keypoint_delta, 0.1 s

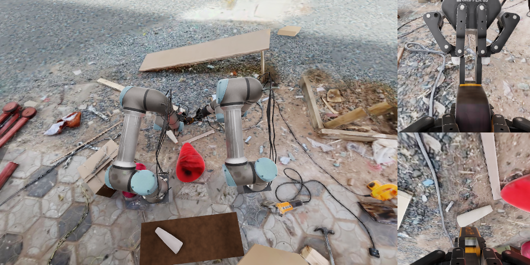R -60 1223 762, -69 72 -7, 11 1 -99, 19. L -109 1246 757, 70 71 7, 10 0 -99, 39. Camera 1471, -2 89 46, 100 2 0

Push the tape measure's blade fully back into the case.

R499501499499500515502500485 L500500500497499538505499461
